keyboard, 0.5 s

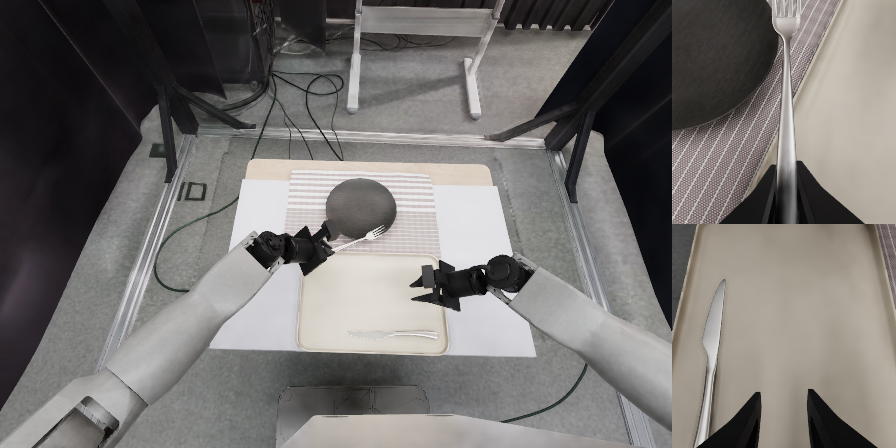R 190 774 214, -71 71 3, 3 -1 100, 29. L -17 796 328, 63 72 28, 40 1 -92, 13. Base. Head 0 64. Camera 875, 0 89 46, 100 0 0

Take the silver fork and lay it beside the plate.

R> d36 f16 s60 e2 z2 L> a36 w51 q27 x13
